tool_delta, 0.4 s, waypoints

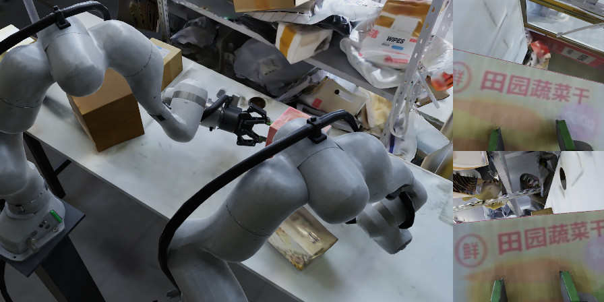R 280 1123 835, -52 4 86, -8 99 -9, 51. L 143 1122 931, 95 23 -19, 29 -87 40, 51. Camera 1260, 0 79 61, 100 0 0

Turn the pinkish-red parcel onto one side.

R507513495506490490499 L490488528494497510501
